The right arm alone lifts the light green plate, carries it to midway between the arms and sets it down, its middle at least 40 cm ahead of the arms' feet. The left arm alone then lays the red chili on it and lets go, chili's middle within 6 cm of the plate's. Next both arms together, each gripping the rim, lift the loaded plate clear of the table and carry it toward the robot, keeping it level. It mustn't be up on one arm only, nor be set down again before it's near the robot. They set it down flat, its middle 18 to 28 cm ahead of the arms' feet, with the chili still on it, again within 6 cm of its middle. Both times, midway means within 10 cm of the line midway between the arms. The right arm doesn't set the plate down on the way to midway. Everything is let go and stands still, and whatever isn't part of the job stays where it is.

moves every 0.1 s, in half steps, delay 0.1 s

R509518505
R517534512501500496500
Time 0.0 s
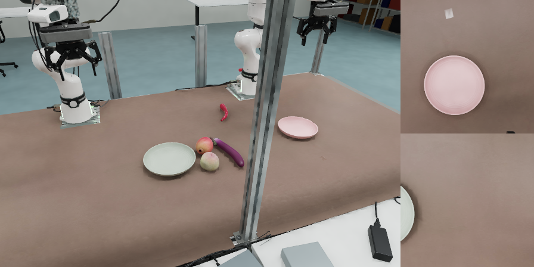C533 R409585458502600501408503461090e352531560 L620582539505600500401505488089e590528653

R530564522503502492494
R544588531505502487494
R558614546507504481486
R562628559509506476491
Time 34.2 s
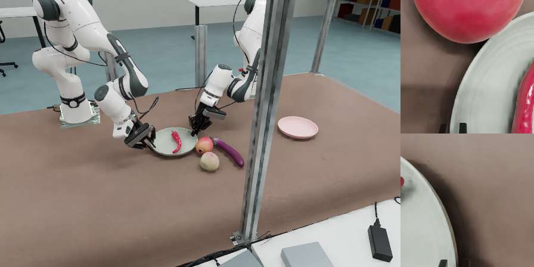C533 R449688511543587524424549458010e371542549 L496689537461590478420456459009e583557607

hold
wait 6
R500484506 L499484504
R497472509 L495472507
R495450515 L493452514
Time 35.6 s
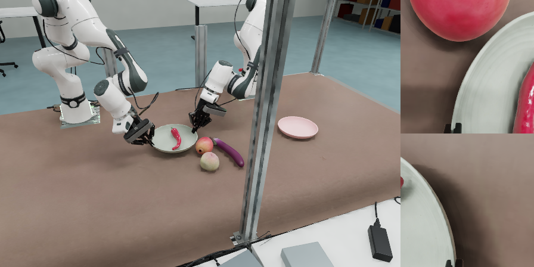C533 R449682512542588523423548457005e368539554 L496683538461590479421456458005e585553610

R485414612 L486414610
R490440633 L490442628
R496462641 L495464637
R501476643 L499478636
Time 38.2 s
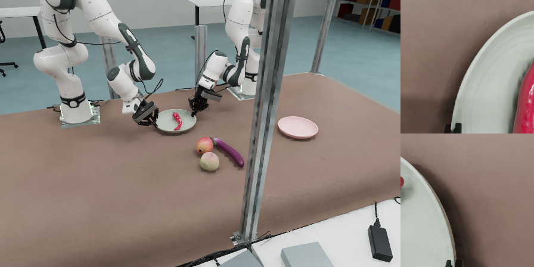C533 R447688558542588524423548458005e371534569 L494689584461590480420456459005e570542624

R500502494 L499502491
R499502496 L498500493
L498500493
L498500493
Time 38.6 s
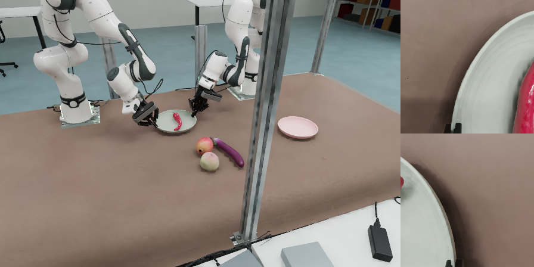C533 R447688558542588523423548457005e371535568 L495689584461590479420456459005e569542624

L498500493
L498500493
L498500495
L499500496
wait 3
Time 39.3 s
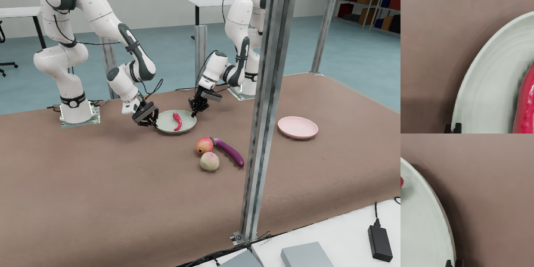C533 R447688558542588523423548458005e371535568 L495689583461590479420456459005e569542624

hold
hold
hold
R500498500501500498526 L501498498500500500526
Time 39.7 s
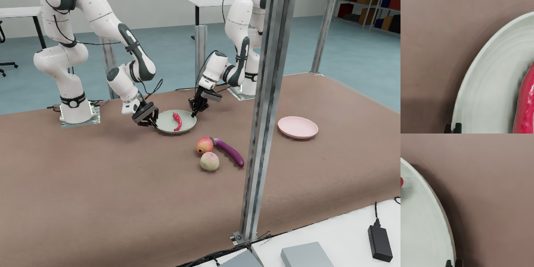C533 R447688557543588523423548458005e371535568 L495689583461590479420456459005e569542624

R498494499501500498526 L500494500500500500526
R495486496500500500526 L504486501500500500526
R489478496500498500515 L511480510501500498513
R481466495500498500509 L520470520501502498506
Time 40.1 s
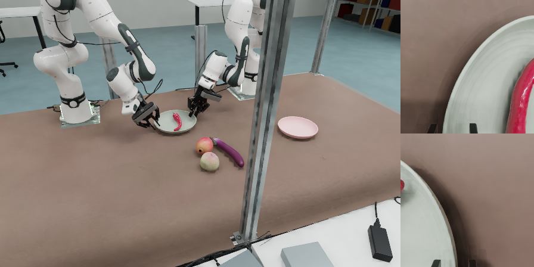C533 R448688557543587523423549459029e371535568 L494688581460589478421454459031e570542624

R472454494502496501505 L528460527501502496505
R462432493502496501514 L543444535501502496514
R448416490502496501509 L557432542503502492509
R439412493499498502509 L567430544502502490508
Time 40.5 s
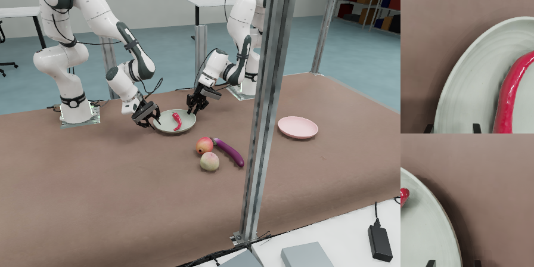C533 R448685554544587523423550459039e368533569 L492682581457587478423451458040e575540626

R436414496 L576440543499502485500
R441434504 L573472539498502482500
R450456509 L565500538498502482500
R457474512 L550518539500502483500
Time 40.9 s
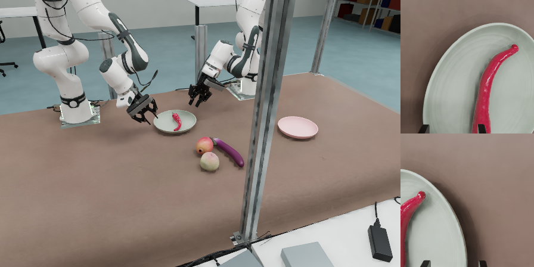C533 R445675552545587523424550459045e359529575 L496671582455587478424450458044e585535633

R462486512501496504500 L539520540501502485500
R466490511502496505500 L532518535501502485500
R469490510502496505500 L533518533501502485500
R469490508 L535518532501502485500
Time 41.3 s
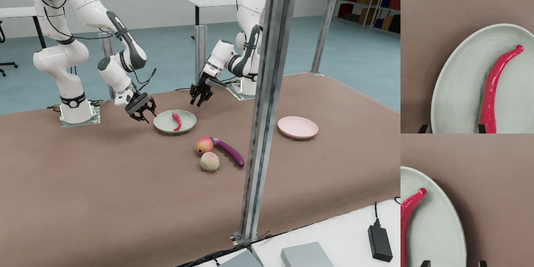C533 R444674552545587522424550459045e357528577 L497671583456587478424451458044e586534634

R469488508 L536518530499502485500
R469488508 L536518530499502485500
R469488508 L536518530499502485500
R469488508 L536518530499502485500
R469488508 L536518530499502485500
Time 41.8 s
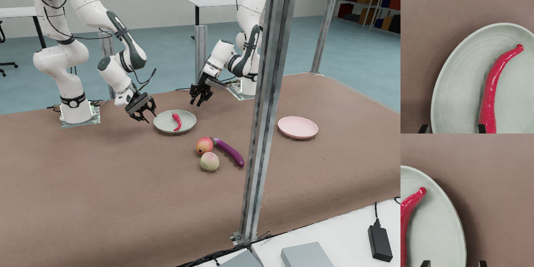C533 R443674552544587523424550459045e357528577 L497671583456587478424451458044e586534634

R474488508 L536518530499502485500
R483486506 L536518530499502485500
R492486505 L534514523498502487500
R499490504 L528506510497500490500
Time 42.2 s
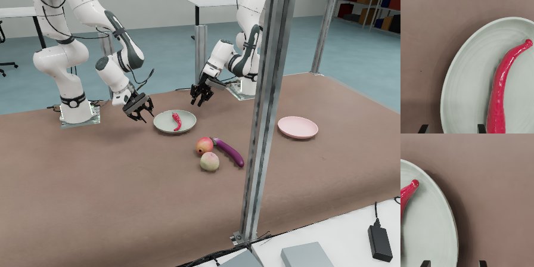C533 R440674553543587524423549459045e355528578 L499673586458588480422453458044e585534635

R501492503 L520500499496500492500
R501494503 L511498493
R501496503 L506498494
R501496503 L505498493
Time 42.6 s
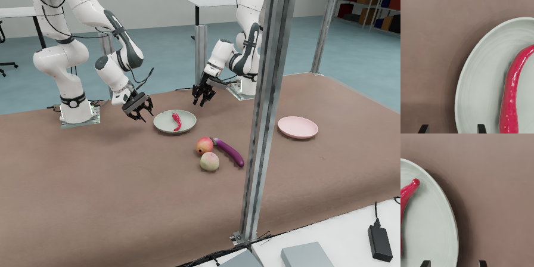C533 R440674553543587524423549459045e354527579 L501673587461590479421456458044e584532638

R501496503 L502498494
R501496503 L502498494
R503494503 L502498494
R503494503 L502498494
R503496503 L502498494
R501496503 L502498494
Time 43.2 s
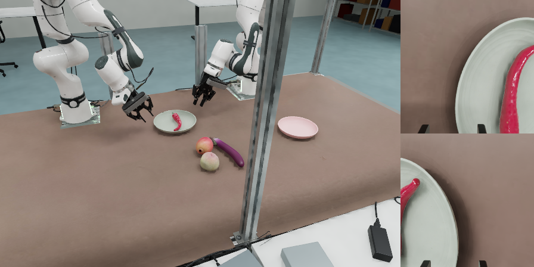C533 R440673553543587524423549459045e354527579 L501673587461590479421456458044e584532638

R501498503 L502498494
R501498503 L502498494
R501498503 L501498496
R501498503 L499498496
